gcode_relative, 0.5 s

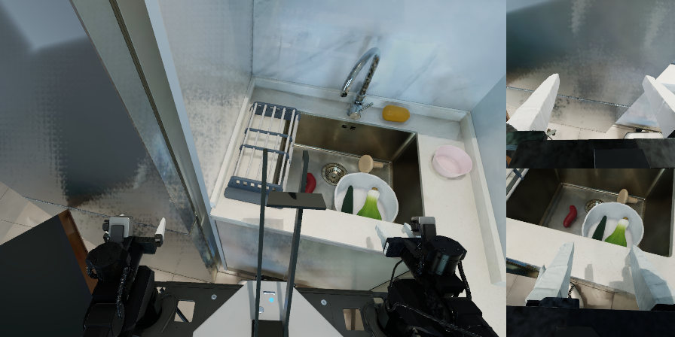R 169 -319 120, 85 8 -52, 6 -100 -5, 65. L 142 336 148, 93 4 -36, 2 -100 -5, 101. Camera -125 50 866, 52 1 -85, 4 -100 1

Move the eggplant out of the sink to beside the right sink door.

T1 G91 G1 X78.3 Y47.1 Z-53.4 A1.0 B15.3 C-6.0 S64.2
